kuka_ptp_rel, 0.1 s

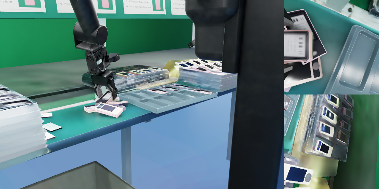R joints 23 -9 -26 -151 12 70 50, 358 -337 232, 79 20 -58, 25 -97 1, 107. L joints 75 128 27 -108 63 18 -9, 360 261 50, 10 -29 -95, -95 -30 0, 69. Camera -628 980 384, 70 -66 -26, -69 -73 0

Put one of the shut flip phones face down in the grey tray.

L: PTP_REL {A1 0.00, A2 0.10, A3 0.08, A4 0.02, A5 0.10, A6 0.28, A7 0.06}
L: GRIP(38.1)
